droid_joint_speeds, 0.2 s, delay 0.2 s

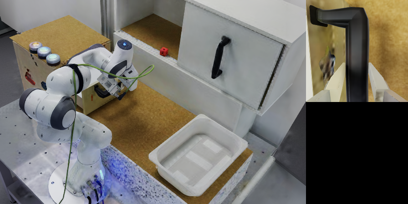R joints 10 -49 3 -158 18 121 53, 324 130 149, 17 29 -94, -1 -96 -29, 38. Camera -621 -874 1257, 58 47 -66, 67 -74 6

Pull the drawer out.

[0.02, 0.01, -0.02, 0.01, -0.04, -0.01, 0.01, 0.10]
